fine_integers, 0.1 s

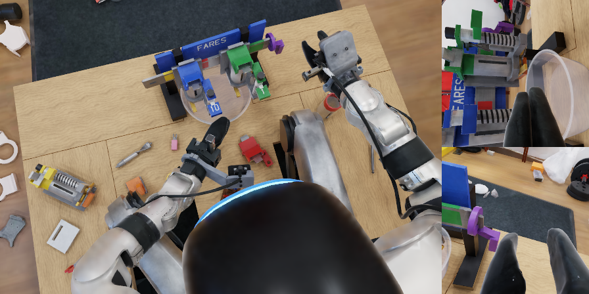R 362 -259 360, 95 0 -30, 5 -98 18, 24. L 299 -46 293, 61 -76 -22, -26 7 -96, 0. Camera 118 34 942, 21 -9 -97, -38 -92 0
36151,-25909,36044,24306,2290,17874,2420,29867,-4631,29266,-9017,20444,-17267,0

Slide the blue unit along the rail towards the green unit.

35768,-26668,38660,23785,3230,17874,2410,30779,-2719,28830,-8890,21498,-16667,0
